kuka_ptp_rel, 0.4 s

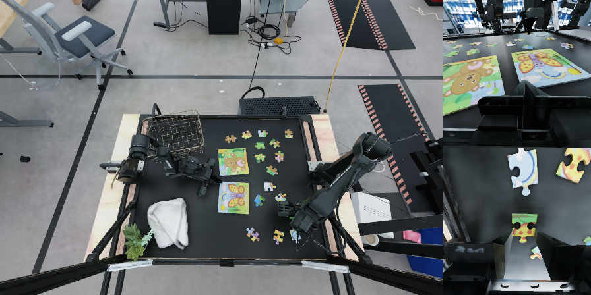R joints 50 85 43 -48 0 -37, -163 -316 30, 0 0 -100, 7 100 0, 39. L joints 4 123 31 70 17 8, -24 27 14, -24 -90 -36, -96 26 -1, 0. Camera -247 14 910, 42 0 -91, 0 -100 0

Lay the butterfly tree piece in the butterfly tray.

R: PTP_REL {A1 -8.97, A2 4.94, A3 7.29, A4 -2.50, A5 -0.10, A6 -8.96}
R: GRIP(35.9)
